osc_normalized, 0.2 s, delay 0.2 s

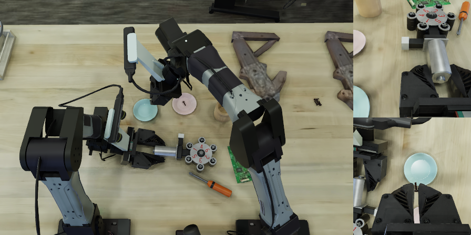R 369 91 99, -11 51 -85, 99 11 -6, 6. L 229 65 14, -8 -95 -30, -100 8 0, 29. Camera -14 7 893, 38 1 -93, 1 -100 -1

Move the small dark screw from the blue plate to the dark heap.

[0.003, -0.359, 0.002, -0.120, 0.007, -0.369, 1.00, 0.000, 0.000, 0.000, 0.000, 0.000, 0.000, 1.00]
